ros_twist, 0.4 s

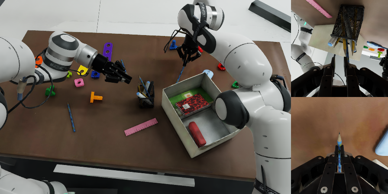R 680 -172 54, -29 12 -95, -33 -94 -1, 6. L 477 95 163, -26 -88 -40, 95 -15 -29, 21. Camera -8 -38 847, 51 6 -86, 9 -100 -2

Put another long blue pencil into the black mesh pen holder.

right_twist: {linear: {x: -0.010, y: 0.029, z: 0.098}, angular: {x: 0.34, y: -0.30, z: 0.43}}
right_gripper: {position: 0.000}
left_twist: {linear: {x: -0.022, y: 0.102, z: -0.019}, angular: {x: 0.14, y: -0.21, z: -0.33}}
left_gripper: {position: 0.021}
